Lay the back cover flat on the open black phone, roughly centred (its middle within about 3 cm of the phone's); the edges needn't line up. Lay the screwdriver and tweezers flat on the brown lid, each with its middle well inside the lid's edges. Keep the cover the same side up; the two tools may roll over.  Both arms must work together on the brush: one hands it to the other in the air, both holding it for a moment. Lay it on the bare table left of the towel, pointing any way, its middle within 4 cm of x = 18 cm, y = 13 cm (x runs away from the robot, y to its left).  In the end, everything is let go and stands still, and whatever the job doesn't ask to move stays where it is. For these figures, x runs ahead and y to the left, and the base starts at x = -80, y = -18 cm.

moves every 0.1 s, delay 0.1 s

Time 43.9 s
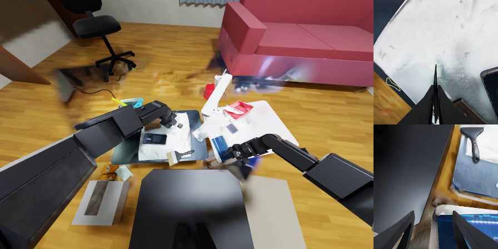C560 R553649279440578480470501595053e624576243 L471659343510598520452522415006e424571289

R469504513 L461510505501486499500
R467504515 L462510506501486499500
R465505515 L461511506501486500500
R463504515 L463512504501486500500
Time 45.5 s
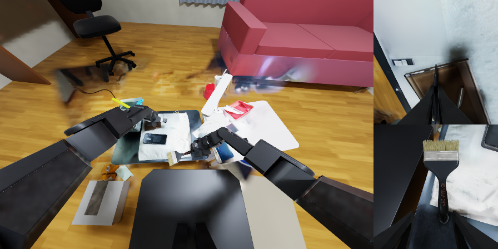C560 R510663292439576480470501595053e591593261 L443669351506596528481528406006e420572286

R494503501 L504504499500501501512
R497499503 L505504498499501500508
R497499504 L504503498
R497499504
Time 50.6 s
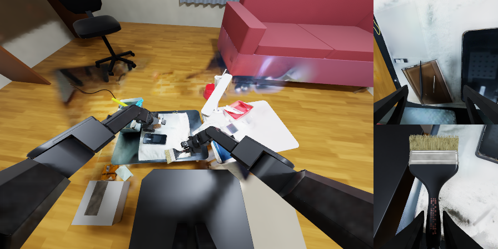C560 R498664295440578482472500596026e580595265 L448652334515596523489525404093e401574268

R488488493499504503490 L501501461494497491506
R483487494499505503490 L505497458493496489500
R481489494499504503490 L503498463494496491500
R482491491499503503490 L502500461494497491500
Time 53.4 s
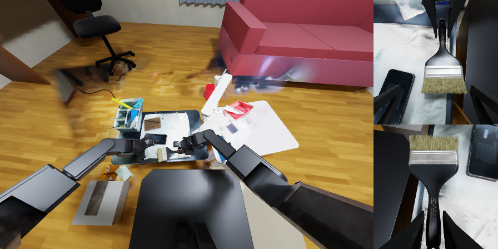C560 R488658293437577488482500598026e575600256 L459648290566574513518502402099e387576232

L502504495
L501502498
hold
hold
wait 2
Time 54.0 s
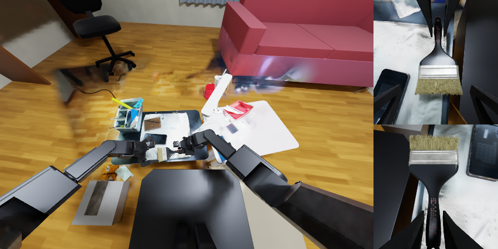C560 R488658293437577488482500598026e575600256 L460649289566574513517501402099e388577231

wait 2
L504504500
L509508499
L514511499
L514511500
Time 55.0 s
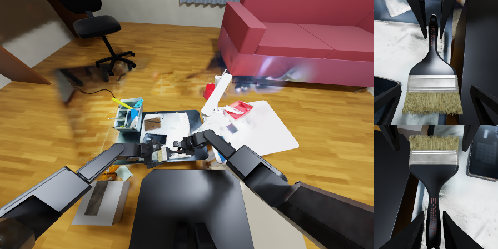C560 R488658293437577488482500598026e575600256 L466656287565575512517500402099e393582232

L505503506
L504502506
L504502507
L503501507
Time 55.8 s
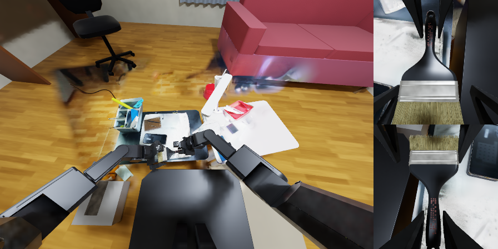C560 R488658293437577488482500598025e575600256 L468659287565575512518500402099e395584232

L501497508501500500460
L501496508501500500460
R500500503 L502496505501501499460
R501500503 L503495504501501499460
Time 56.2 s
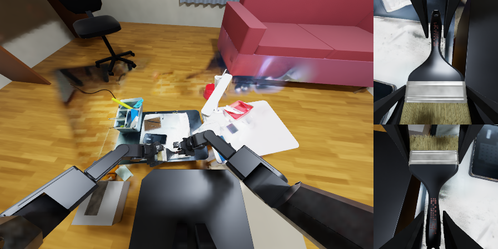C560 R488658292437576487482501598025e575601256 L468659288565575512518500402080e395584233

R501500502 L503496504501501499460
R501500502 L502497503501500499460
L502498502
L502498502
L502497502
L502498502
L502498502
L502498502
L502498501
L502498501
R501500501500500500526 L502498501
R501500501500500500526 L502498501
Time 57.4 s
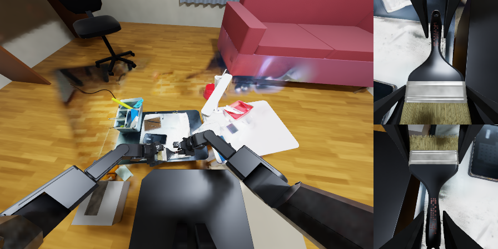C560 R488658292437576488482501598026e575601256 L468659288565575512518500402080e395584233

R501500501500500499522 L502498501
L497501501
L496501501
L496501501
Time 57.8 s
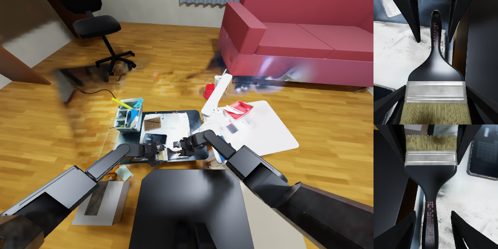C560 R488659292437577489483501599049e575601256 L469658288566574512518501402080e395584233

L496501501
R508491501 L486501499
R517482501 L476501498
R530481501 L465503496499497503490
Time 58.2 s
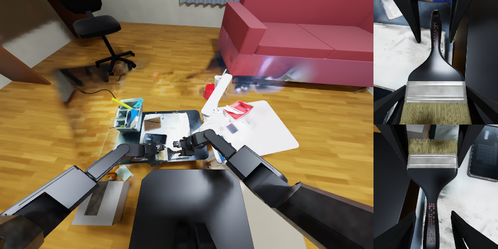C560 R488655292436576487482501598049e576600255 L469657288568573512518501402080e395583233

R543489498 L459505495499495504490
R545495492 L463505494499493502490
R542497487 L461508488497489501490
R541497485 L458508489497485501490
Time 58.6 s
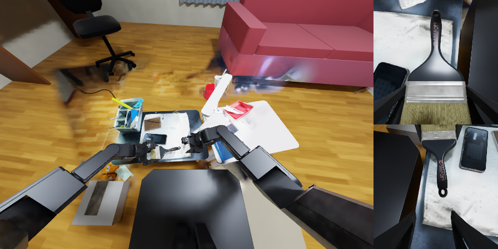C560 R500647294436576489482499598049e585599252 L457656290566573518524502403080e390578230

R537501488 L461508491498487503490
R530503489 L462507492498487502490
R523503489 L462506494498485500490
R520504490e519492494 L463508493498487502490
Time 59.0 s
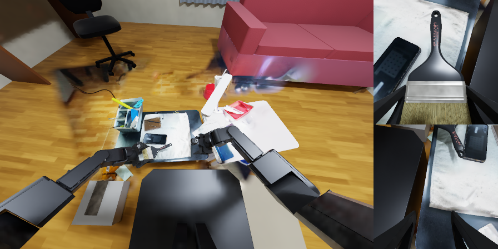C560 R510645292436576489482499598049e593597249 L445657290562572530543502410080e386575223

R517506491e516493496 L460508492497487503490
R511507490499499498500 L460506493498485501490
R505505491 L462507493498487502490
R506506492 L460508491497487502490
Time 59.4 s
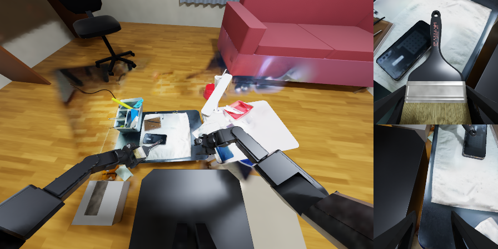C560 R513645292435575490483499599049e597595248 L432658291555572541559501419080e384573217

R507507492499499497500 L459506493498485501490
R507507492499499497500 L462506493498487502490
R506506493 L460507491497487503490
R504504494 L459506493498485501490
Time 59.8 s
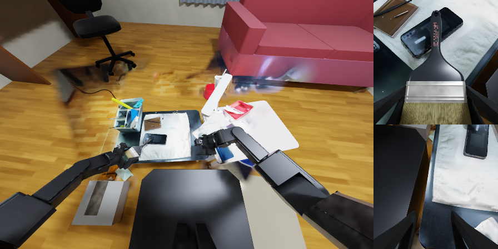C560 R514645291436576489483499598049e597595248 L420658291547573550573500432080e383571213

R502503496 L463506492498487502490
R500502499 L462509491497487502490
R500501500 L460510492498485501490
L463510492498486502490
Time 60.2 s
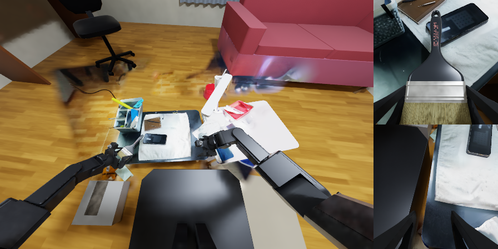C560 R514646290436576489482500598049e598595247 L408659292537573558584500446080e384570210

Re503497504 L470519490497488501490
Re503497504 L476528490498489500490
R502499501 L483529491498492500490
R500497503 L491521497498497501490
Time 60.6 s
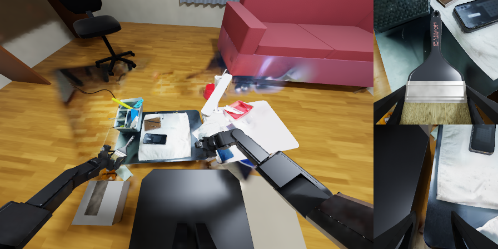C560 R515647289437577488482501598049e599595247 L397666290527574562592500460080e385572209

R499497504 L496512500
R499498503 L500509499
R500498503 L500507496
R500498503 L500506496
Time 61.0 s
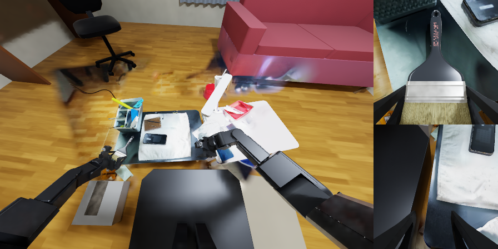C560 R514647288437577488482501598049e599595248 L395669290525574562592500462080e387574211

R500498503 L500504498500500500521
R500499502 L501503499500500500521
L500503498499500501519
L500503498
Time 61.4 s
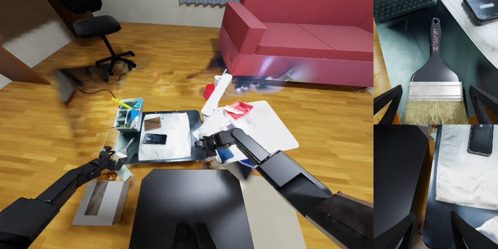C560 R514646289437577489482500598049e599594248 L395670290525574562592500462099e387575211

L501502498
L501502499
hold
L498493495
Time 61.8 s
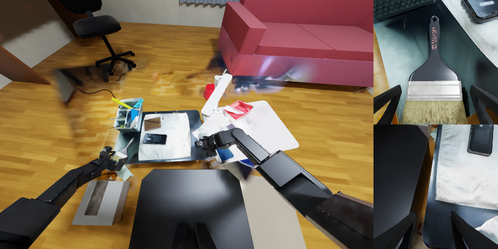C560 R514646289437577489482500598049e599594248 L395670290525574562592500462099e387574210

L496484492
L496471488
L490466481
L491472486
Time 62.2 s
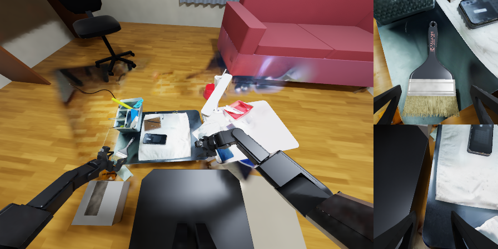C560 R514646289437577489482500598049e599594248 L395664287525574562593500463099e385571207

L496475491
L497477493
L495478490
L494481491
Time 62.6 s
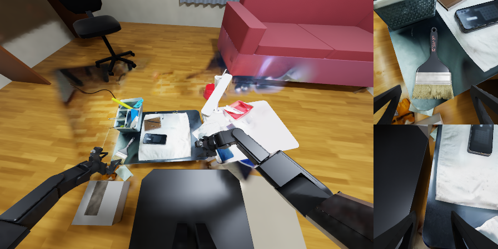C560 R514646289437577489482500598049e599594248 L393656284525574562593500462099e382565201

L497485494
L497488494
L497489494
L496490494
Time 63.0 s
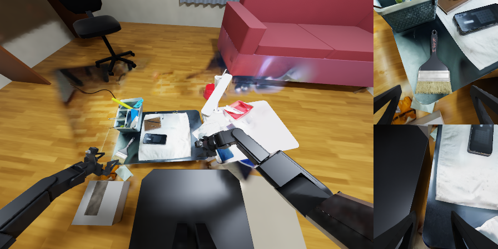C560 R514646289437577488482500598049e599594248 L393651282525574562593500462099e380561199

L497490494
L497489495
L497490494
L497493496
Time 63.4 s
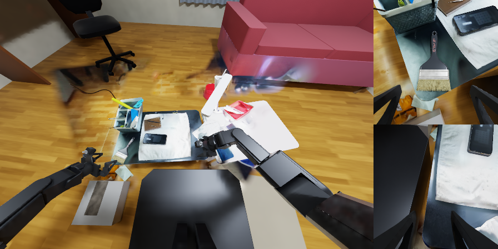C560 R514646289437577488482500598049e599594248 L392649281525574562593500462099e379558197

L497495497
L497496497
L498497497
L498497497
L498497497
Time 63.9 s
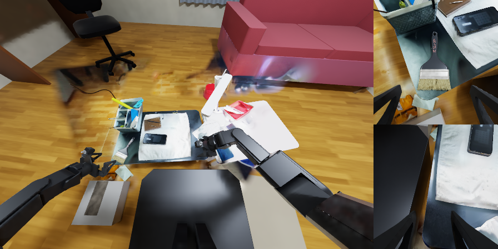C560 R514646289437577488482500598049e599594248 L392648281525574562593500462099e379557197

L498498498
hold
hold
hold
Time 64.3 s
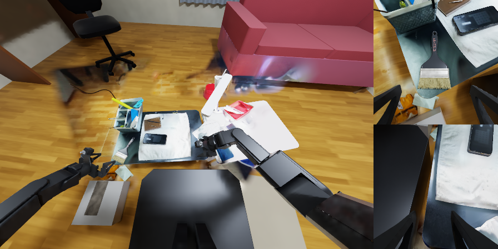C560 R514646289437577488482500598049e599594248 L392647280525574562592500462099e379556197

hold
hold
hold
hold
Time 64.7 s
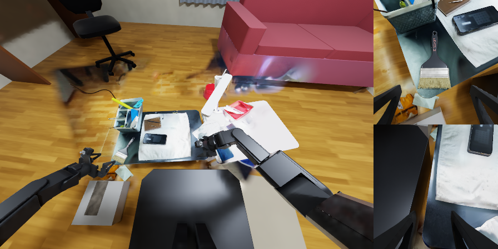C560 R514646289437577488482500598049e599594248 L392647280525574562592500462099e379556197

hold
hold
hold
hold
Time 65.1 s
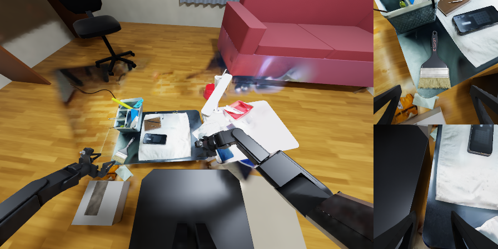C560 R514646289437577488482500598049e599594248 L392647280525574562592500462099e379556197

hold
hold
hold
hold
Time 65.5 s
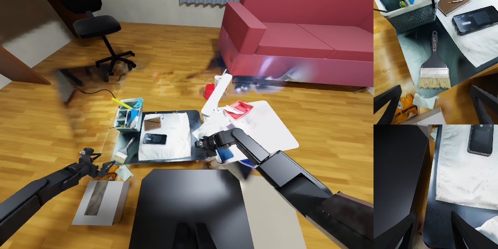C560 R514646289437577488482500598049e599594248 L392647280525574562592500462099e379556197

done
